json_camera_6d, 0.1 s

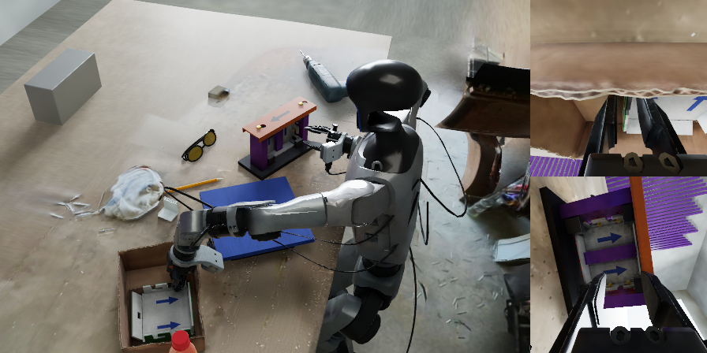R 117 -112 1551, -92 -23 32, 4 -87 -50, 37. L -201 242 1262, -26 74 62, 18 66 -73, 18. Camera 1047, 0 -75 -66
{"right": {"position": [0.117, -0.112, 1.551], "rotation": [-0.392, 0.444, -0.805, 0.043, -0.866, -0.499], "gripper": 0.037}, "left": {"position": [-0.201, 0.242, 1.262], "rotation": [0.948, 0.083, 0.307, 0.177, 0.665, -0.726], "gripper": 0.018}}

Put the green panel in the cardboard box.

{"right": {"position": [0.117, -0.112, 1.551], "rotation": [-0.393, 0.444, -0.805, 0.043, -0.866, -0.499], "gripper": 0.038}, "left": {"position": [-0.199, 0.230, 1.247], "rotation": [0.950, 0.082, 0.302, 0.178, 0.653, -0.736], "gripper": 0.018}}
